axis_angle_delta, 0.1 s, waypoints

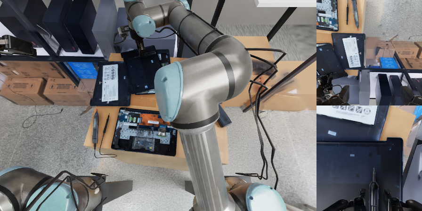R 702 97 61, 0 0 -100, 96 29 0, 34. L 375 372 420, 48 2 -88, -1 100 2, 88. Camera 76 0 759, 40 0 -92, 0 -100 0

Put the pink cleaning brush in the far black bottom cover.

right position: -0.6 -1.6 0.8; rotation: 0.39 0.33 -0.86 0.1; gripper: 3.4
